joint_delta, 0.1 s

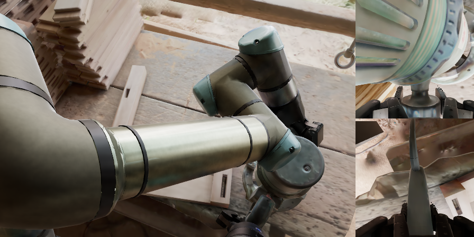R joints 133 -115 150 -136 -114 72, 188 -97 117, 39 -17 -90, 50 87 5, 35. L joints 37 -65 100 -140 -121 -22, 388 -216 139, -28 -47 -84, 49 68 -55, 53. Camera 71 -1 768, 50 14 -85, 14 -99 -8

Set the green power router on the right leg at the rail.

R488429463595522441465 L514463507516490460460
